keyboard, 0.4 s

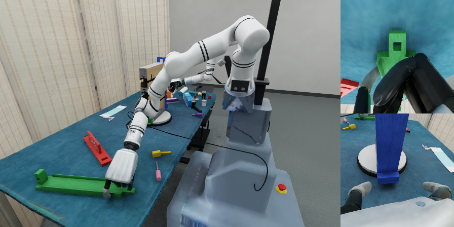R -21 370 1237, -54 46 -70, -83 -14 54, 89, tips -5 72 143, -12 149 152, -15 87 76, -34 79 72, -51 80 66. L -197 470 451, -49 87 5, -11 0 -99, 59, tips 4 83 134, 20 135 152, 21 87 84, 37 78 73, 54 80 67. Camera 486, 0 40 92, 100 1 0

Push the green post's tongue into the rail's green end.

R> z3 L> d1 r41 w1 x46
